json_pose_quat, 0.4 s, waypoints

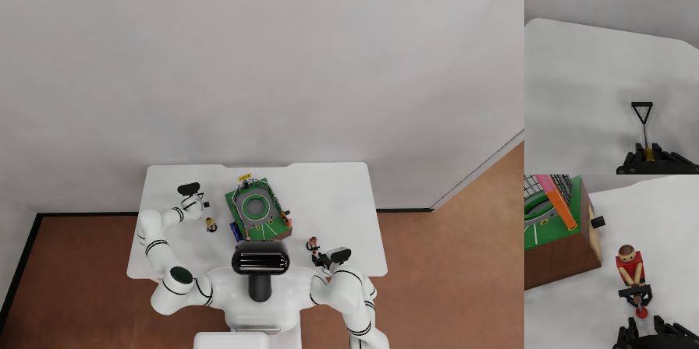R 205 -248 33, 54 39 -75, 31 -92 -25, 29. L 457 303 50, 40 9 -91, 21 -98 0, 17. Camera -129 -25 1441, 48 2 -88, -1 -100 -2
{"right": {"position": [0.205, -0.248, 0.033], "rotation": [0.171, -0.929, -0.109, -0.309], "gripper": 0.029}, "left": {"position": [0.457, 0.303, 0.050], "rotation": [0.022, -0.972, -0.106, -0.207], "gripper": 0.017}}

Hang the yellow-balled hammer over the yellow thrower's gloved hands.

{"right": {"position": [0.192, -0.258, 0.048], "rotation": [0.171, -0.930, -0.104, -0.307]}, "left": {"position": [0.441, 0.309, 0.060], "rotation": [-0.007, -0.978, 0.028, -0.208], "gripper": 0.001}}
